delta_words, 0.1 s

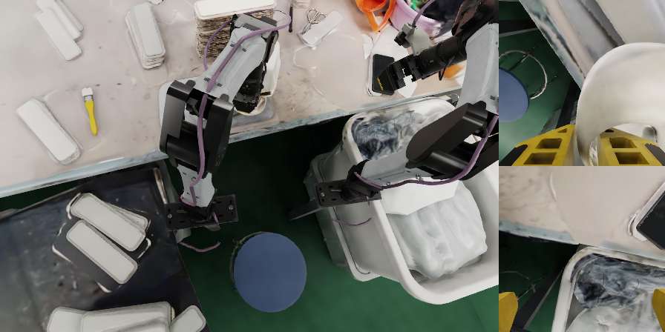R 440 540 432, -16 94 29, 88 0 48, 93. L 36 622 373, -2 100 -4, 24 4 97, 14. Camera 769, 7 95 30, 100 -8 0

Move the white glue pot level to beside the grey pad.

R right 0 tipaway 0 open 1 L left 26 up 18 away 19 tipaway 7 ccw 3 tipright 3 close 14
